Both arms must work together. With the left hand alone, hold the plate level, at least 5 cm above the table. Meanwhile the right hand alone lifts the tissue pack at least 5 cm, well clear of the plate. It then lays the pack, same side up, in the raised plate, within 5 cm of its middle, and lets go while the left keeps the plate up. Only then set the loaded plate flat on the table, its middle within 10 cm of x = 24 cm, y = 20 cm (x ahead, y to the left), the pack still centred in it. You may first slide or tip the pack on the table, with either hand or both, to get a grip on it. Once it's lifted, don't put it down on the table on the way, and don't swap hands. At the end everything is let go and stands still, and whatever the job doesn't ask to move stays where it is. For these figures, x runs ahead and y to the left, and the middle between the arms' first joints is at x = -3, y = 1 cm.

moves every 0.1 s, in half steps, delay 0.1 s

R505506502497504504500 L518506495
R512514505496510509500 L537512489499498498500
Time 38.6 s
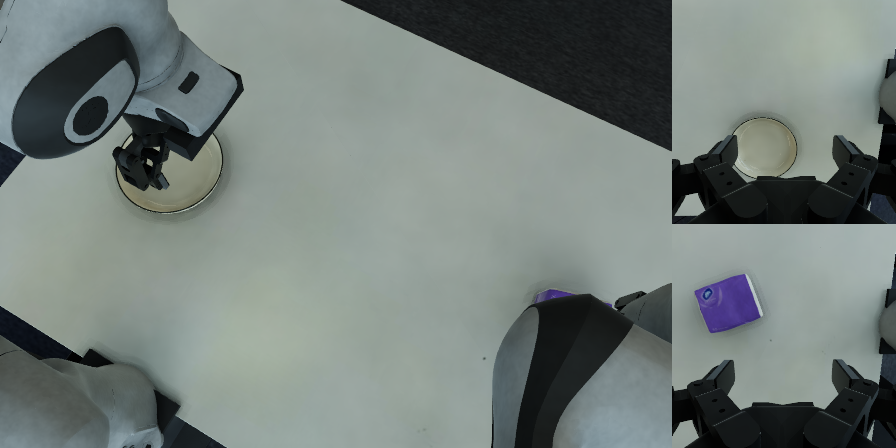C570 R564660264500600498451498413085e506574163 L453659327498600499452498413085e397575224

R518524509492516515500 L565520481498496496489
R527534513491522521500 L586528475497492495489
R528536515490524524500 L589534476497492495492
R532538517488526524500 L593538475497492495491
R533538519486526525500 L593540475496490493491
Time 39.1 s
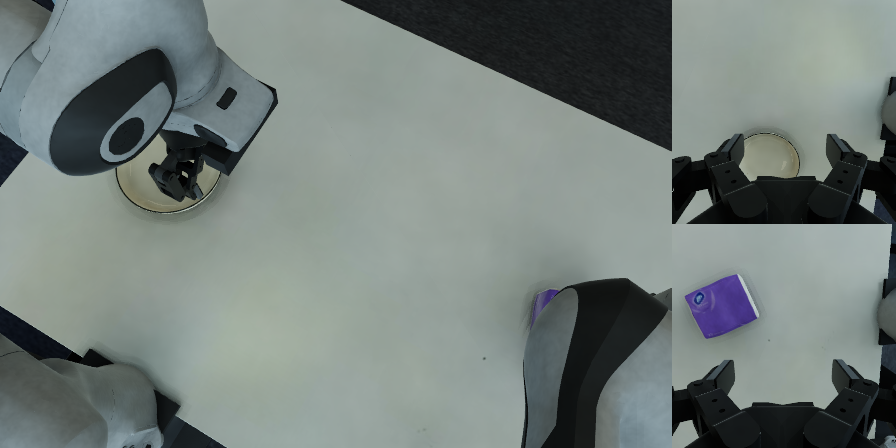C570 R567664264492600495444492418085e510572168 L464661323500600500453499412072e398574226

R533538519485528528500 L597540474496490493494
R525530516487522523500 L577532479497492495500
R524530515487522523500 L579532478495492496490
R524530515486522525500 L585532480494490494490
R525532514485526528500 L596532476496490493493
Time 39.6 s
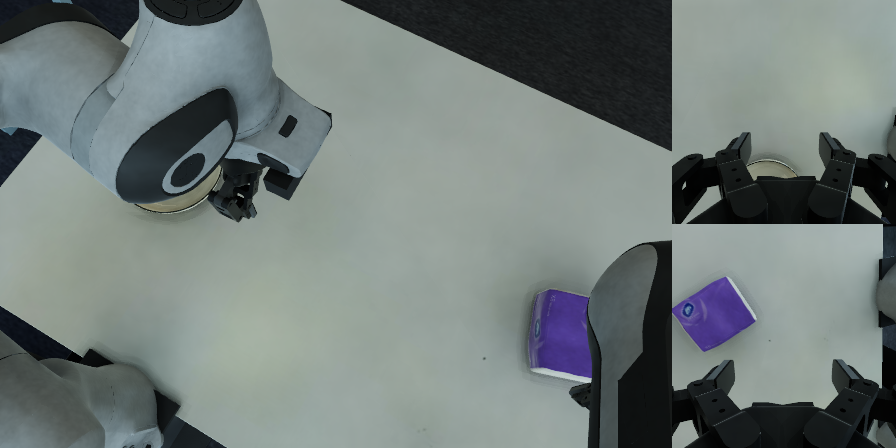C570 R572670267480598492435481426085e517568180 L478666319503600499456500410058e401571231

R522526511487522523500 L581528482494492494500
R524530512487522523500 L585530480495492496491
R524530512486522525500 L589532480494492494491
R525532514485524528500 L599534477496490493494
R523528513488520524500 L583530481494492494500
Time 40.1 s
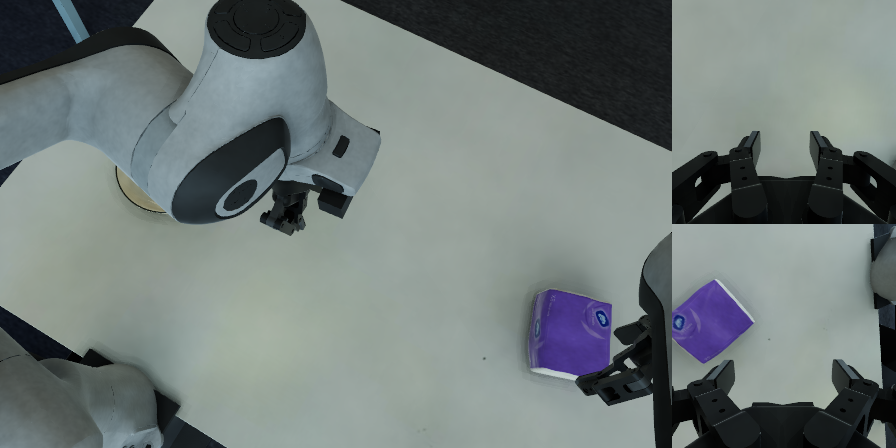C570 R576675269467594491429469436085e525567191 L491670315506600499459501409045e406569236

R525530514487522523500 L586530479494492494491
R525530514486522525500 L591532479494490494491
R526532515485526528500 L601534476494490494491
R523526513487520523500 L584530478495492496500
R525530514488522524500 L587532476493492495491
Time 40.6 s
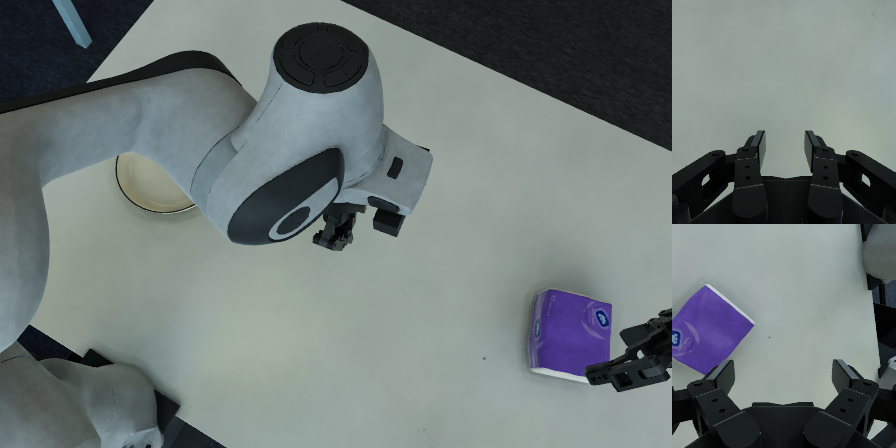C570 R580680271455589491426458447085e533567201 L505674311509600498462502407036e412567243

R525530516486522525500 L590534477494490494491
R527532517485524528500 L600536474494490492494
R525528514487520523500 L584532478494492494500
R526530515488520524500 L587532476493492495491
R526532515488522524500 L592534476493490495491
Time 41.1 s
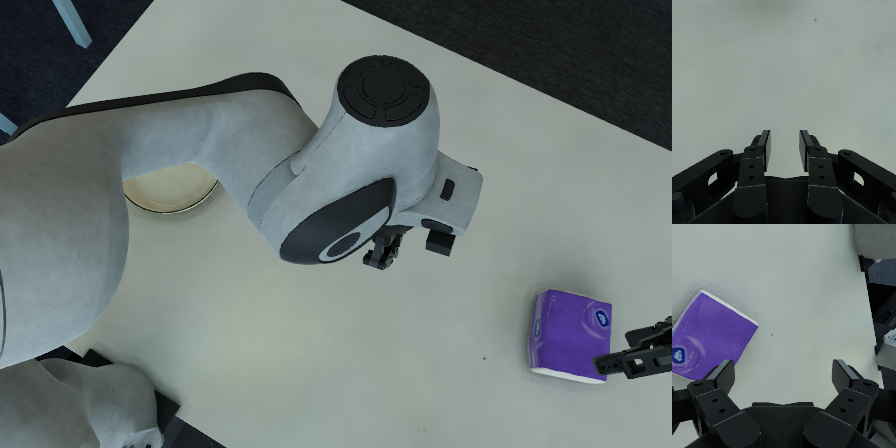C570 R584685273444583493426447459085e542570211 L519678306512599498465502406026e420567250

R527532517487526527500 L600536474494490494494
R525526514488520524500 L584532478495492496500
R525528514488520524500 L586534479495492496491
R527530517488522524500 L588536483498492496491
R530534518487524527500 L598538480497492495494
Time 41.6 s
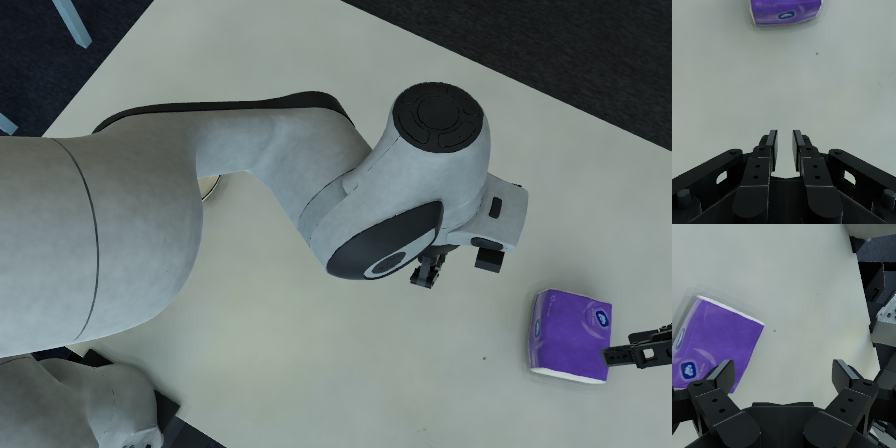C570 R588690275434575496429436471085e550575219 L533682302515599496469501405012e428568257

R526528515490520524500 L582534484498494496500
R528530515488520524500 L583540481496494497494
R529532516487522527500 L585544482498494496494
R531534520486526530500 L596548481497492495500
R526528515490520524500 L577540484498494496500
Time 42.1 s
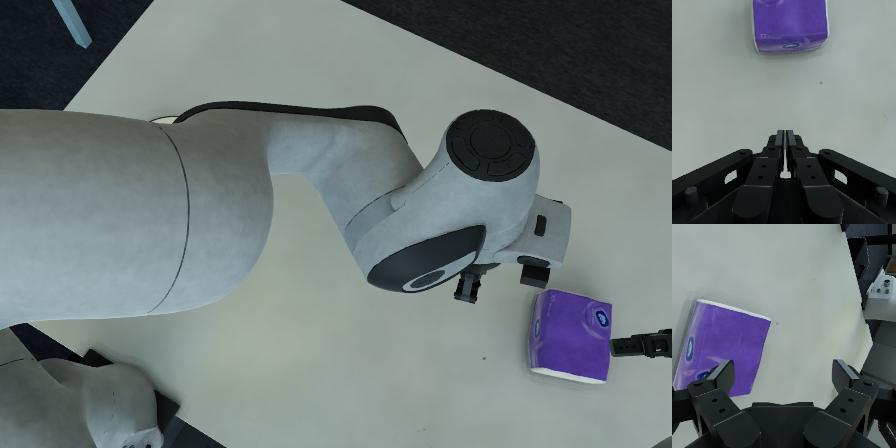C570 R592695277426567502434427483085e558581225 L546687298518598496473501404003e437570265

R528530515490520524500 L579546483498494496500
R529532516489522526500 L583550481498494496500
R531532520487524527500 L587552481497492495490
R534534518487524527500 L595560479497492495496
R534534518487524527500 L596566481497492495500
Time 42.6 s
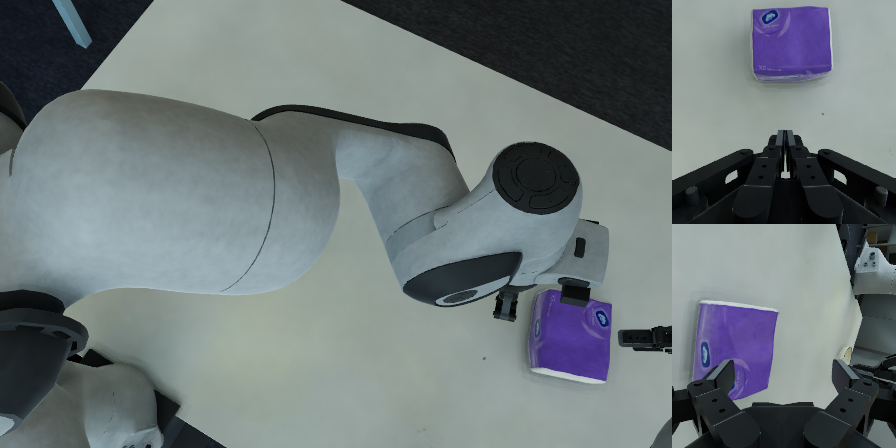C570 R596700279419557509442419496085e567589230 L558693294521598495475501403002e447575272

R531532515489520526500 L591566484497492495500
R525524514492516523500 L583562486498494496500
R520518512493512517500 L571556489498494496500
R515510510494508514500 L562548494500494496499
R510506510495506512500 L554540496500496496499
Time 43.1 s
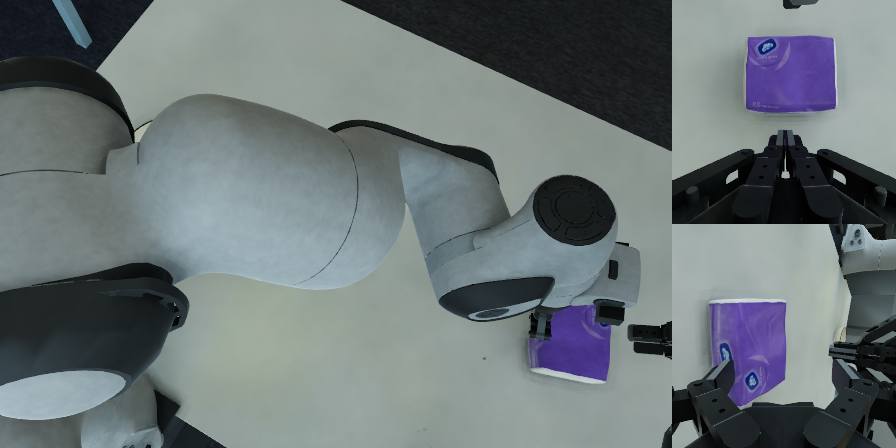C570 R601706281414549515451413506085e574597232 L571702290523597494478499402001e458582277

R507502510497506511500 L546534498
R506502508498504510500 L536526499
R506502506498504508500 L530522500
R505500504498504508500 L528522501502496499499
R503500505498504508500 L527522499
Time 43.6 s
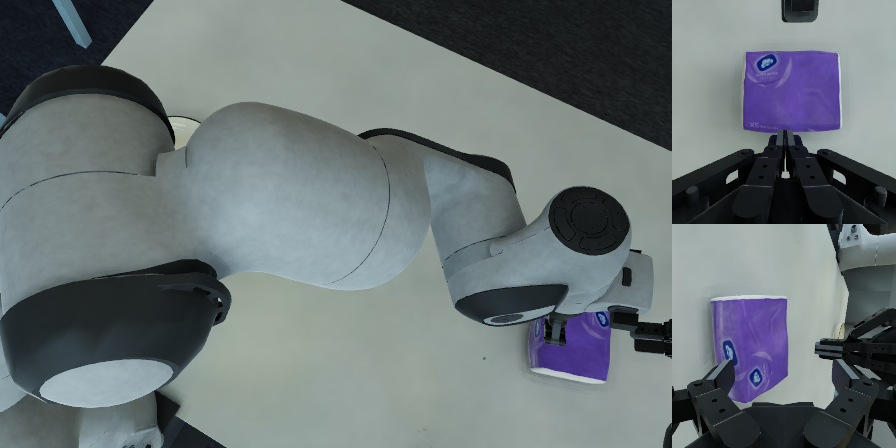C570 R602706282414548516453412508085e575599233 L577706289524597494479499402001e463586279

R502500504499502507500 L529524498
R504502503498502505500 L528524497501496497499
L522522499
L519518501
L514516504
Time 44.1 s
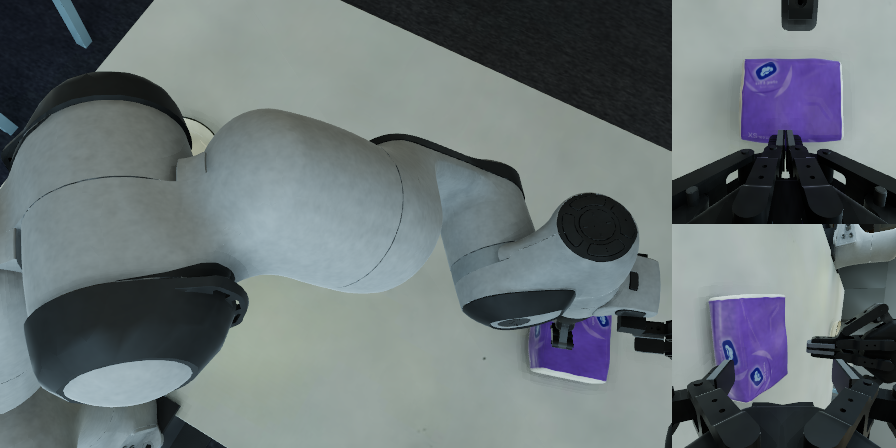C570 R602706282413546517455411509085e576600233 L579708288525597494480499402001e465588279

L513512502
R498496501 L511512503
R498498501 L511512503
R497498499 L510512502
L507508501
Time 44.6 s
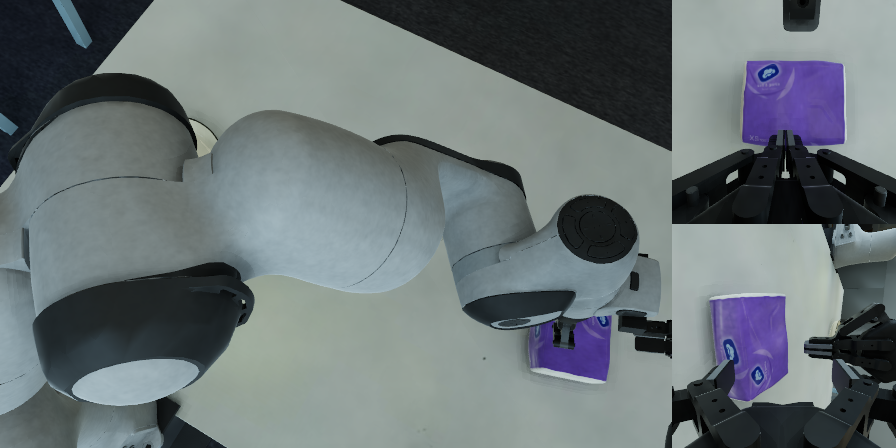C570 R602707282412545517456411509085e577601233 L580709288525597495481499402001e466589279

L504504500
hold
hold
hold
hold
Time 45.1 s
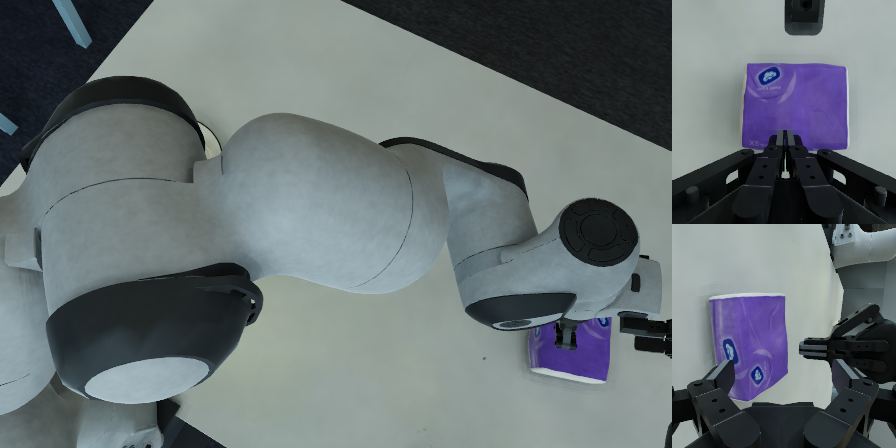C570 R602706282412545517456411509085e577601233 L581710289526597495481500402001e467590279

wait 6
R497504499 L499514498
R497510499 L503528496
R497518499 L503542496
R499526498 L504554495
R500532500 L504556495
R503540501 L505552497
R505544502 L506536499
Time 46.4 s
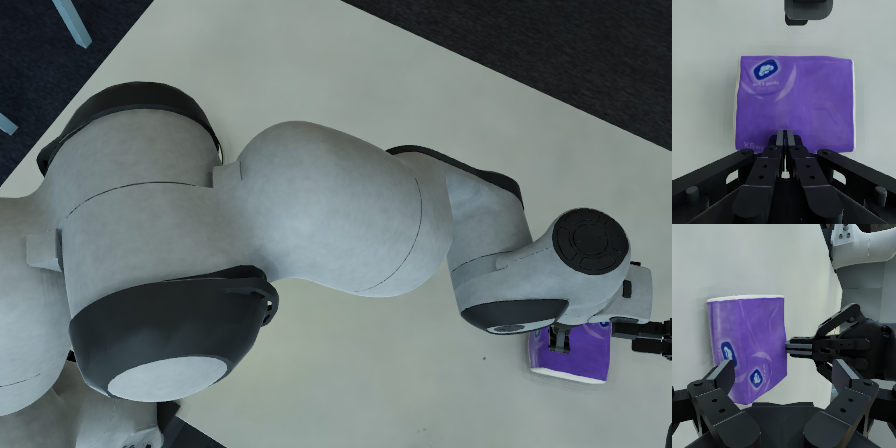C570 R601707282412545517456411509085e577601233 L581715288525597495481500402001e469592280

R505546502 L506524499
R506544503 L505522497
R508540502 L505522497
R509534504 L499520498
R509528504 L495516498
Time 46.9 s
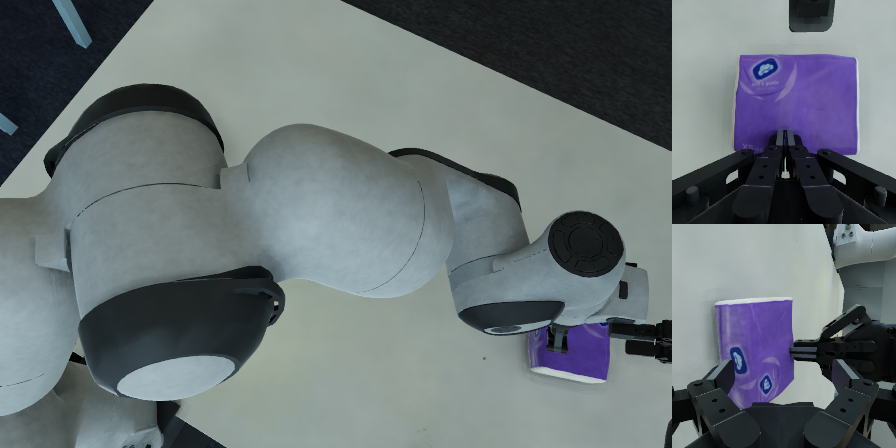C570 R601711282412545516457410511085e578602234 L581717288525597496481500402001e470593280

R512524505 L488514499
R512522505 L482512500
R512522505 L476512501
R510522506 L470512503
R509520504 L463512504
R507516505 L459510504
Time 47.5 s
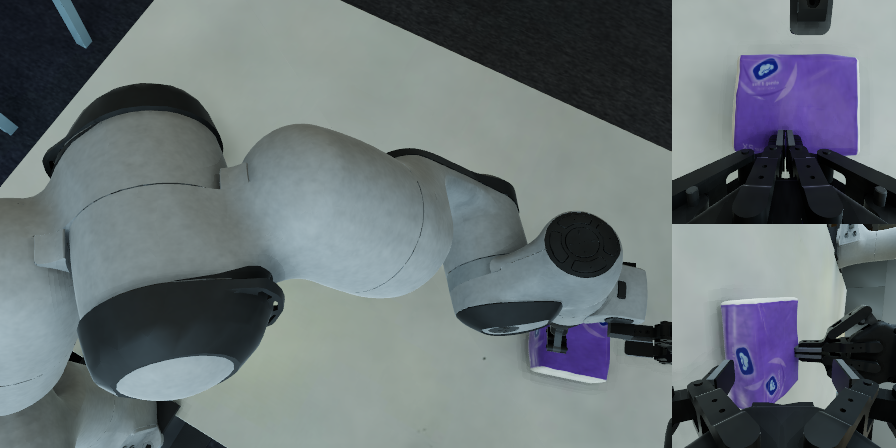C570 R601712281412545517456411510085e578603234 L581717289527596496481501402001e469593280

R507510505 L459510504
R505504504 L453510505
R504500503 L451510506498502505499
R501496502 L451510506498502505499
R500496500 L454510504498502505499
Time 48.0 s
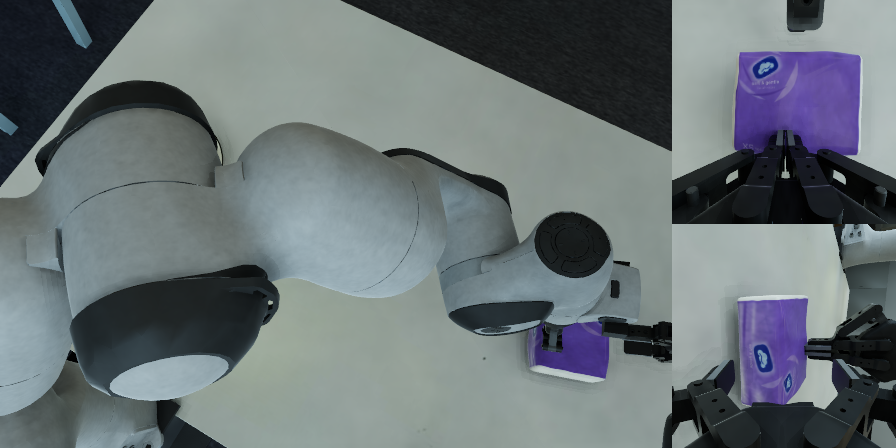C570 R602715282413546517455411509085e579605235 L579717289528596496482501402001e469592280

R499496498 L459510504498504505499
R497496499 L461510503498504505499
R497496499 L463508504498504505499
R497496499 L465508503497504504499
R497496499 L465508503497504504499
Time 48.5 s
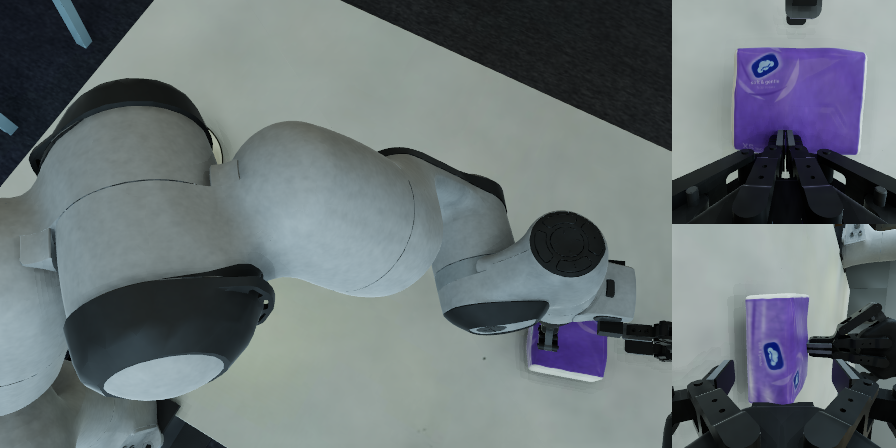C570 R602714282413546517455411509085e579605235 L578717289527596496482501402001e468592280

R497496499 L467508502497504504499
R497496499 L469508501497502504499
R497496499 L475508500
R497496499 L477508499
R497496499 L478508498
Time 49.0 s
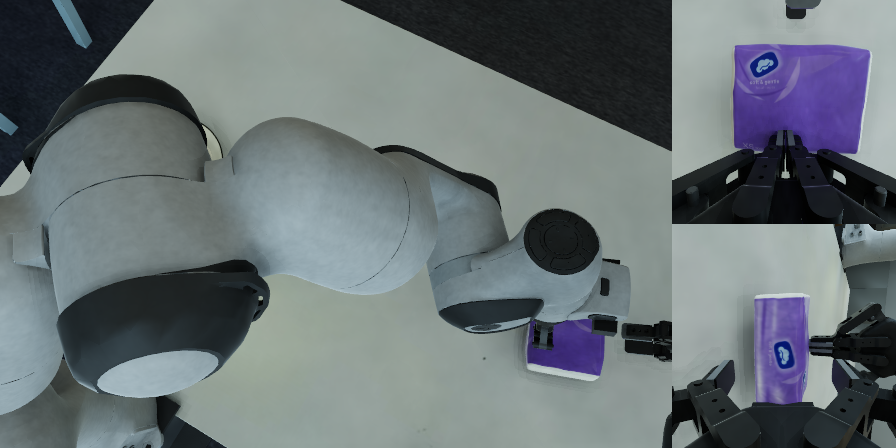C570 R602714282413546517455411509085e579605235 L577717290527596496481501402001e467591280

R496496497 L478508498
R496496497 L478508498
R496496497 L478508498
R499496498 L478508498
R499498498 L478508498
L478508498
L479508500
L479508500
R485512501500504500500 L479508500
R468524503500506500500 L479508500
R452530507500506500500 L479508500
R441534513 L479508500
R440532516 L478508498
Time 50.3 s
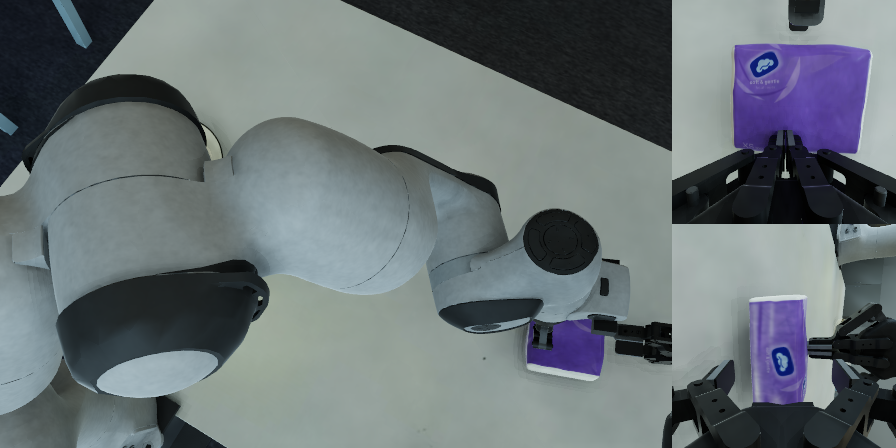C570 R598716282412543519458410510085e579604235 L577717290527596496481501402001e467591280

R440528516501500493500 L479508500
R455518513502500492460 L479508500
R468510508502500492460 L479508500
R480504506504500491460 L479508500
R484500504503500494460 L480508497
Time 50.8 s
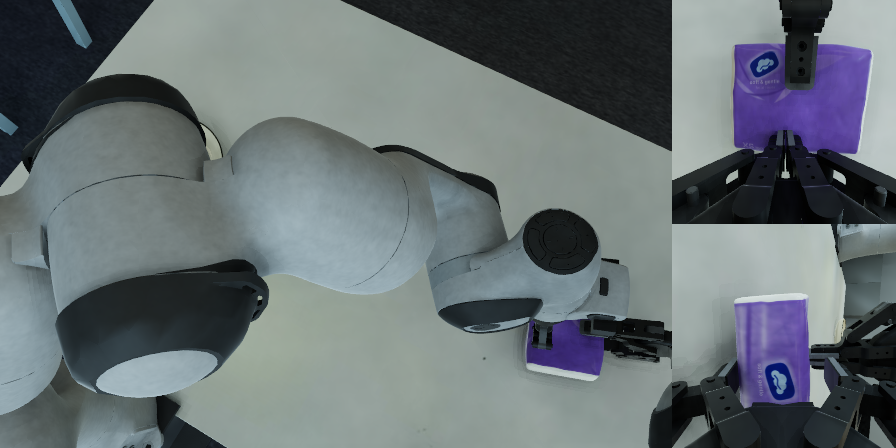C570 R590719284412543519458410512067e576603237 L576717290527596496482501402001e467591280

R480498506503500494460 L480490497
R476496506504498495460 L482470496
R476496506504498498460 L469446501495500503499
R479496507504498498460 L456422507495498503499
R482498505503498496460 L455416508495498503499
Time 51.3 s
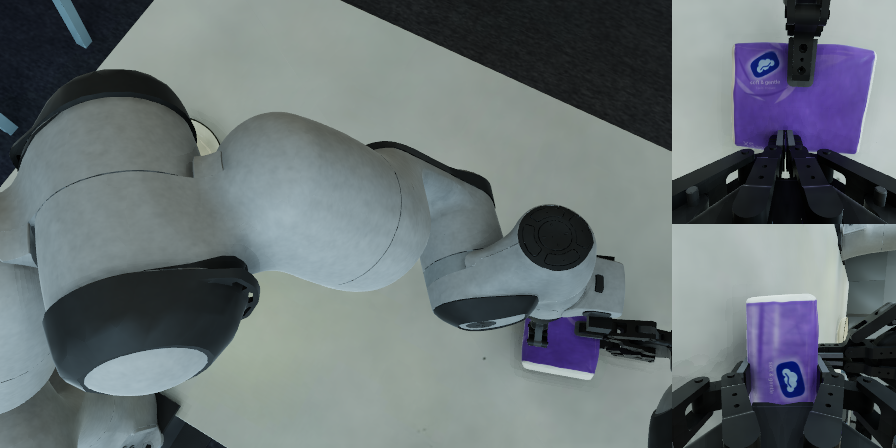C570 R590719284412544519457410512049e575601236 L574715291527596496482501402001e465589280

R488500504 L432426518495494503499
R493502504 L413442524493490504499
R496504502504498495490 L397458527491486505499
R499506503 L415470520491490505499
R501506502 L414474521492488502514
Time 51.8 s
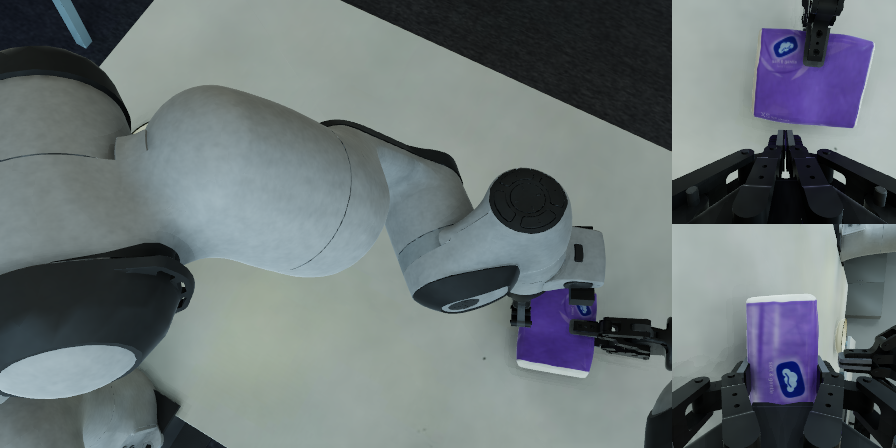C570 R588718285412544519457410510049e574600236 L564707296526596494489497401001e456582279

R501504502 L414476521491488500500
L405476526491486500500
L423476521493488499492
L422476523495488498491
L419478522495486498494
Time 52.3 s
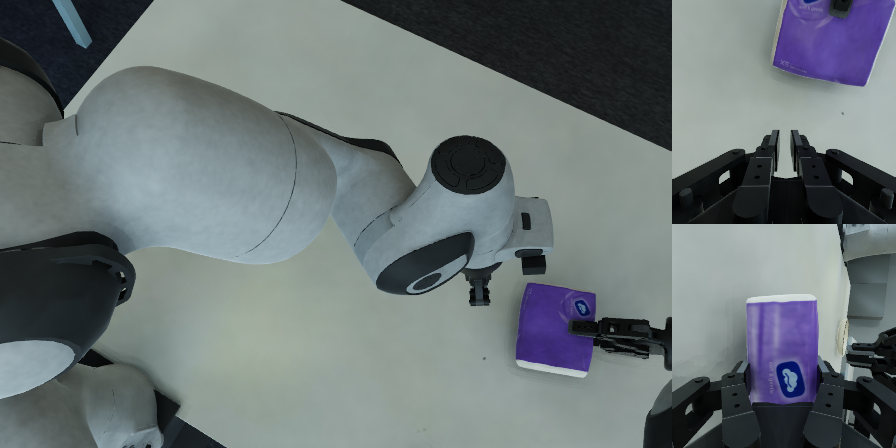C570 R588719285413545519456411509049e574600236 L550707302525596491498492400008e448577278

L410478527494486497500
L427480521496488497500
L425478524496488497500
L423478525495486498500
L413480528494486497500
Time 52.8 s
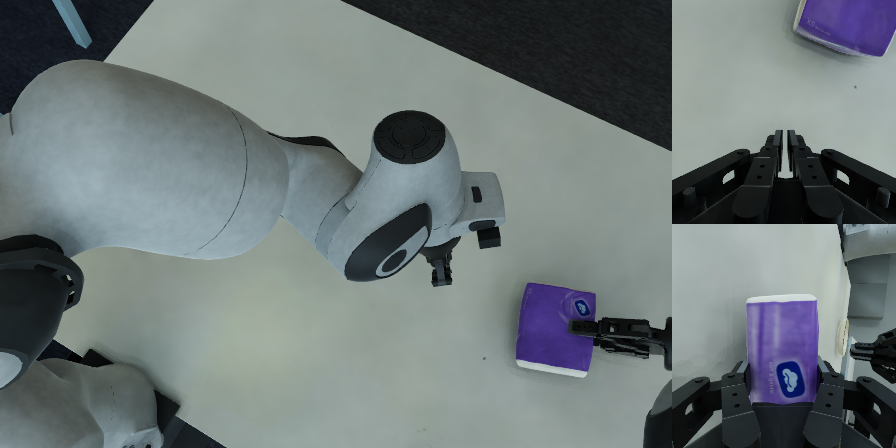C570 R588719285413545519456411509049e574600236 L537707308526596489507487401006e442574276

L428480522495490498500
L425480521495488498500
L423480521493488499500
L413480524490486498500
L429478515493490499500
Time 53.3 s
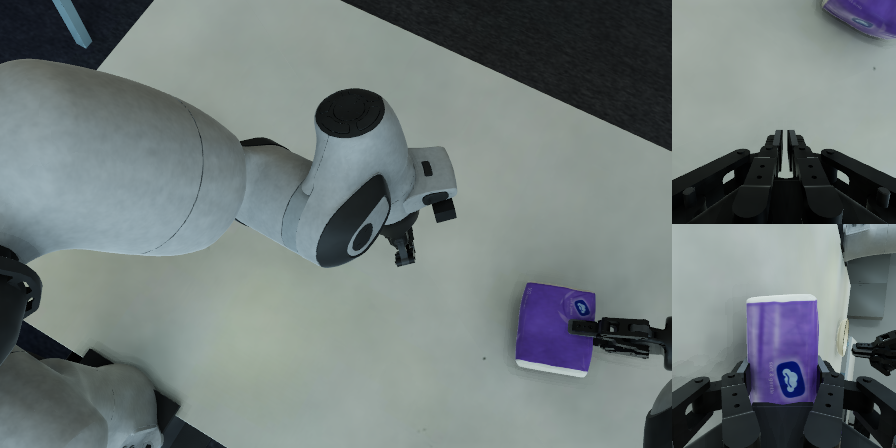C570 R588719285413545519456411509049e574600236 L524707314527596489517484403006e437571273

L424478520493490499506
L424478520490488498506
L416478524490486498506
L432480518492490498500
L429480520492488498500
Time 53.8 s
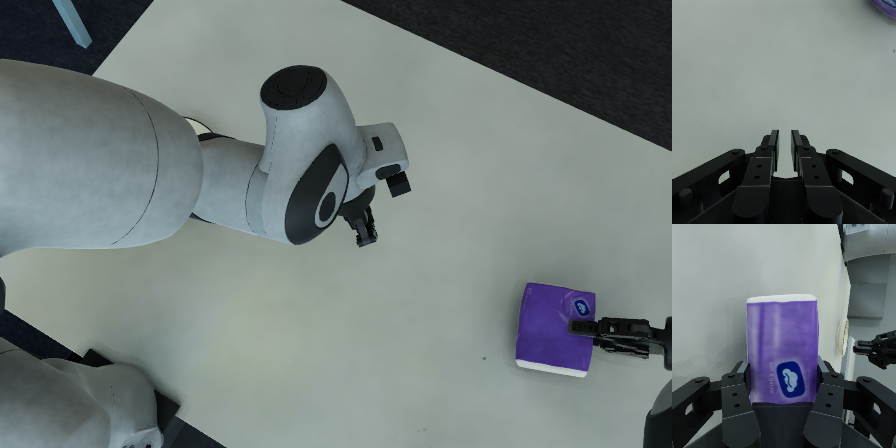C570 R588719285413545519456411509049e574600236 L509707321527595488526481405013e432570270

L428478518489488497500
L419480522489486497500
L437478518491490496500
L435478519491488496500
L433478519490488494500
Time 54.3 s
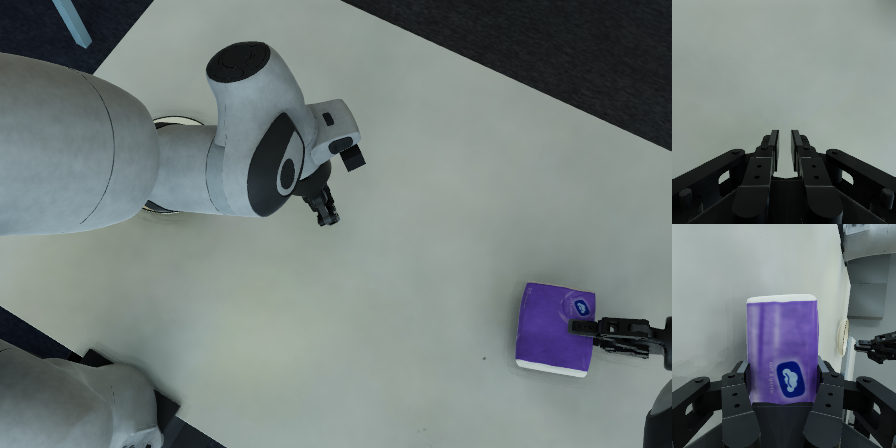C570 R588719285413545519456411509049e574600236 L496707327527595486535477409013e428569268

L424480522490486494500
L440480516492490493500
L437480518492488493506
L438478519490488494506
L429478524490486494500
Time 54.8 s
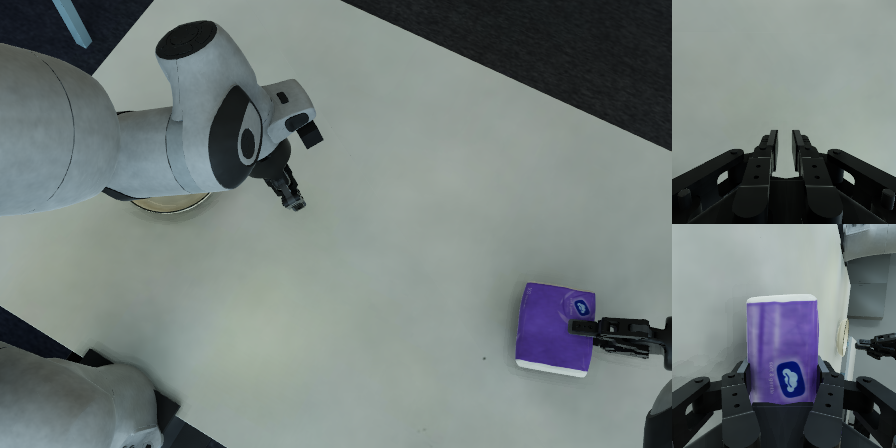C570 R588719285413545519456411509049e574600236 L482707333528595485543473414017e425568267

L444478518492490493500
L438480519493490495500
L434482521491490496500
L423482525489488497500
L439480521492492498500
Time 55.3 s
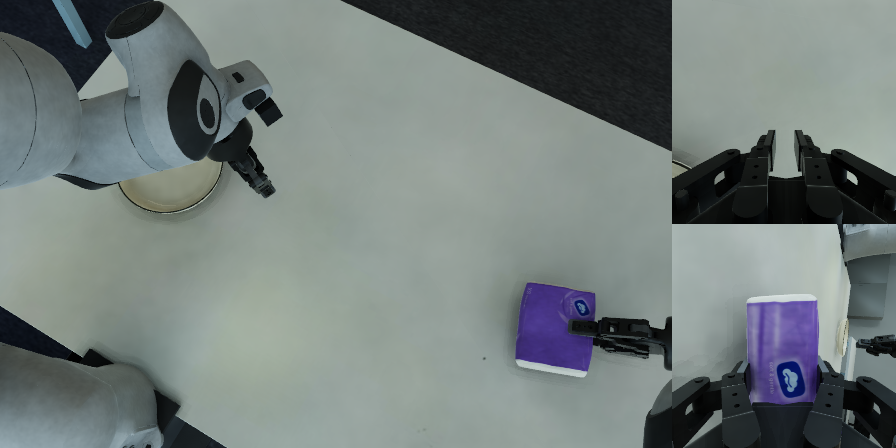C570 R588719285413545519456411509049e574600236 L469707338531594484552469420019e422568268

L438480524493490495500
L438478528493490495500
L430478535491488496500
L445480529493492495500
L443482533491492496506
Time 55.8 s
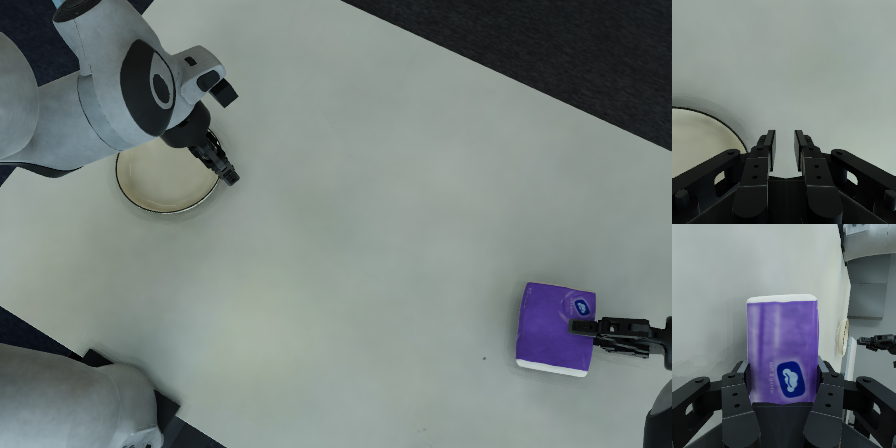C570 R588719285413545519456411509049e574600236 L455707343532593483559466427019e419568270

L440484536491490496506
L431486541489488497500
L446488535491490496500
L443492537488490495500
L441494538488490495500
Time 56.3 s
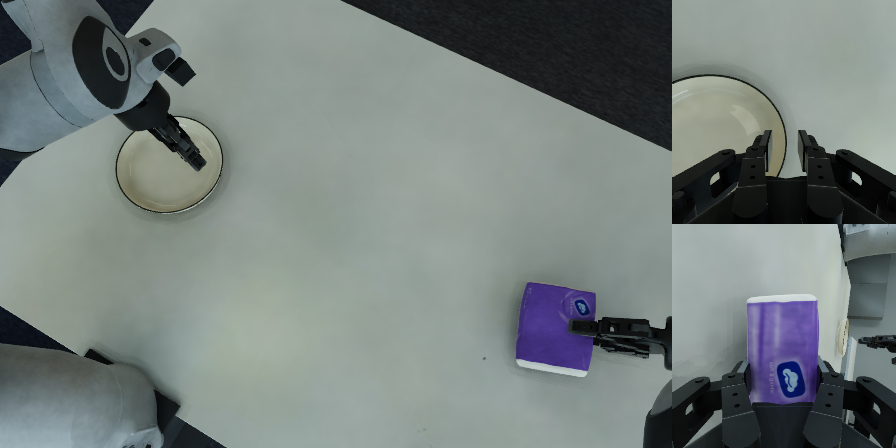C570 R588719285413545519456411509049e574600236 L442706349534593483566464434025e417568273

L430494544488488495500
L449494536491492496500
L445496538491490496500
L444498539489490497500
L436500541489488497500
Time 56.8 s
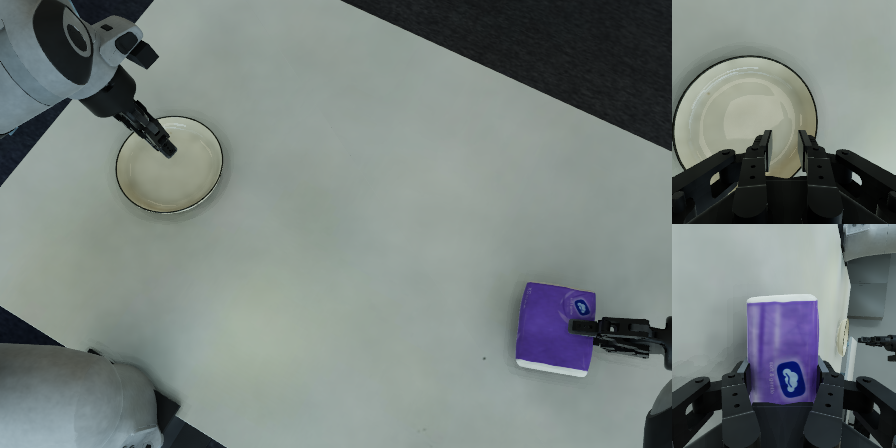C570 R588719285413545519456411509049e574600236 L430707355535592482571461441025e414570278

L427504546488486495505
L423508547488484495505
L431510545488486495500
L439510543489490497500
L453506539489492497500
